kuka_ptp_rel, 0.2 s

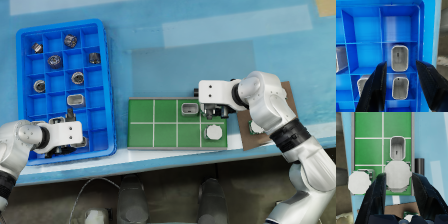R joints -78 -53 64 15 29 30 71, 323 -84 111, -2 49 -87, 100 1 -2, 33. L joints -58 95 -73 1 -34 3 -62, 234 253 81, 4 -33 -94, -99 -14 1, 37. Camera 159 -10 859, 19 4 -98, 2 -100 -3

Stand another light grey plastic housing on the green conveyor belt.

R: PTP_REL {A1 1.00, A2 0.58, A3 -2.17, A4 0.06, A5 -2.00, A6 0.55, A7 1.17}
R: GRIP(26.5)
L: PTP_REL {A1 0.09, A2 -0.10, A3 0.09, A4 0.19, A5 0.07, A6 -0.08, A7 -0.03}
